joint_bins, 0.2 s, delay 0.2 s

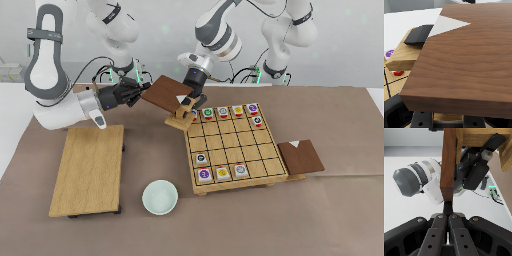R joints -23 13 16 -116 66 68 -42, 439 -196 273, -43 90 0, 0 1 -100, 1. L joints -32 4 -20 -123 118 154 -130, 495 -81 196, 84 -37 -39, -40 -92 0, 27. Camera 1052 -54 873, -59 1 -81, 0 100 2

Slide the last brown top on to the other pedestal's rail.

129 129 128 129 128 129 128 1 128 128 128 128 127 128 129 1
